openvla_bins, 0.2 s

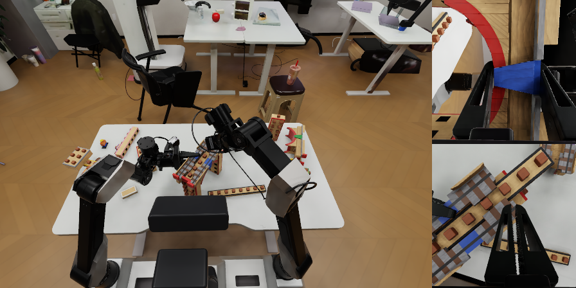R 9 -13 702, -23 0 97, 94 -25 22, 4. L -73 56 747, 100 -4 6, 2 -64 -77, 38. Camera 804, 1 -63 -78

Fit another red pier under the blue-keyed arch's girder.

128 128 128 128 128 128 8 128 128 128 128 128 128 0
